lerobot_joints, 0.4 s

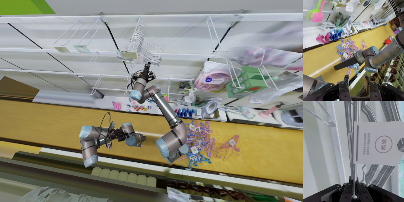R joints 128 -69 65 -176 -139 -260, 611 113 1374, 98 -19 -1, -2 -15 99, 5. L joints 33 -169 115 -77 -112 -214, 53 253 1131, 0 -71 -71, -51 -61 61, 36. Camera 81 2 1898, 37 10 -92, 11 -99 -6
{"right_j1.pos": 128.1, "right_j2.pos": -68.7, "right_j3.pos": 65.5, "right_j4.pos": -176.5, "right_j5.pos": -138.6, "right_j6.pos": -260.4, "right_grip.pos": 6, "left_j1.pos": 33.0, "left_j2.pos": -169.0, "left_j3.pos": 115.3, "left_j4.pos": -76.6, "left_j5.pos": -112.3, "left_j6.pos": -214.2, "left_grip.pos": 42}

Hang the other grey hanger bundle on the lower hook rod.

{"right_j1.pos": 127.4, "right_j2.pos": -69.5, "right_j3.pos": 66.7, "right_j4.pos": -178.2, "right_j5.pos": -137.8, "right_j6.pos": -265.1, "right_grip.pos": 0, "left_j1.pos": 33.0, "left_j2.pos": -169.0, "left_j3.pos": 115.3, "left_j4.pos": -76.6, "left_j5.pos": -112.3, "left_j6.pos": -214.2, "left_grip.pos": 42}
